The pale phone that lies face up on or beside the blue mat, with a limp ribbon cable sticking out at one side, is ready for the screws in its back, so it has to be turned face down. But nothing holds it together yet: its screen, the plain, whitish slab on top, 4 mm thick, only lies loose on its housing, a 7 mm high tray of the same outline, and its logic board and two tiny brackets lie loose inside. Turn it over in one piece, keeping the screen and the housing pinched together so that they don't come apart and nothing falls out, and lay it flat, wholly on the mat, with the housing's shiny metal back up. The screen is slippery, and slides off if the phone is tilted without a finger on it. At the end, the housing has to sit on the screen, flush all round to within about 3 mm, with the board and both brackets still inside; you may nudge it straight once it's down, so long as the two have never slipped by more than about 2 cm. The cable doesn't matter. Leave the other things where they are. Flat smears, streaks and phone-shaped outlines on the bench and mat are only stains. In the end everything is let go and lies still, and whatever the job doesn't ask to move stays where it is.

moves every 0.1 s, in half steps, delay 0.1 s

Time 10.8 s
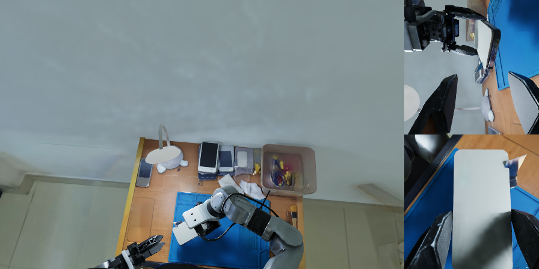C564 R490744294450581470452503588056e549700279 L468739286585512551494599487048e437725228

R485490505 L498510501511504496500e475486493
R485490505 L501510502513502494500e467482494
R485490505 L502508501515504489500
R485490505 L502506501512502490500
R489492505 L500506500505500496500
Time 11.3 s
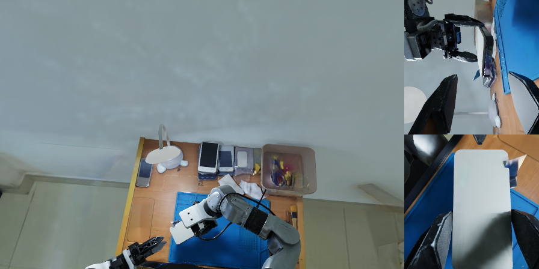C564 R488743294450581470452503588056e547700280 L469741287588502548499600498048e432723228

R493494504
R493494504 L494498502
R493492504 L496498501
R492492502 L496498501
R495494504 L494498502
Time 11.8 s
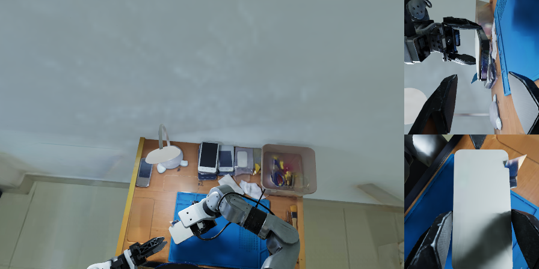C564 R488743295450581470452503588056e547700280 L469742287588501548499600499048e432723228

R497496503 L496498501
R497496503 L496498501
R498498501
hold
Re501492504
